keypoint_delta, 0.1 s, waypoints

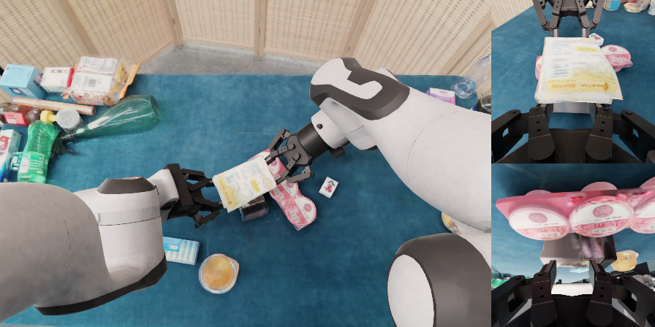R 49 750 297, -71 62 -33, 42 0 -91, 41. L -76 746 240, 72 61 32, 39 2 -92, 45. Camera 845, -2 92 39, 100 2 0

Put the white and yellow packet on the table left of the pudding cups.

R497495491499501511498501501 L496493494498504496498506496
